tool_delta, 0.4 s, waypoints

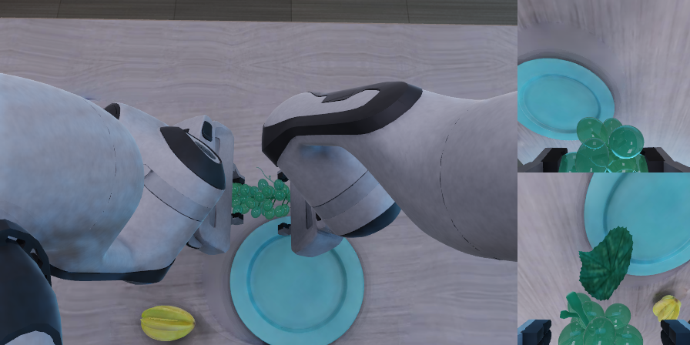R 42 749 270, -54 84 -2, -1 -4 -100, 78. L -35 753 275, 54 84 -1, 2 0 100, 51. Camera 925, 0 92 39, 100 0 0

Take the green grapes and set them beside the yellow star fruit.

R501499496501500501500 L500500500500500500497
